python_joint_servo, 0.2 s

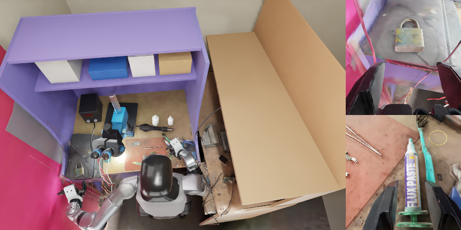R joints -13 -17 18 -30 10 69 15, 267 -54 27, 56 46 -69, 62 -79 -1, 28. L joints 54 48 21 28 -74 -28 -44, 55 449 65, 87 23 -43, 25 -97 0, 57. Camera -181 -48 1204, 50 -1 -87, -1 -100 0
right.servo_j([-0.219, -0.295, 0.308, -0.527, 0.180, 1.209, 0.269])
right.gripper.move(0.028)
left.servo_j([0.935, 0.837, 0.370, 0.495, -1.287, -0.492, -0.766])
left.gripper.move(0.057)

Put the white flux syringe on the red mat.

right.servo_j([-0.229, -0.277, 0.335, -0.437, 0.155, 1.124, 0.252])
right.gripper.move(0.027)
left.servo_j([0.939, 0.835, 0.369, 0.497, -1.291, -0.489, -0.769])
left.gripper.move(0.058)
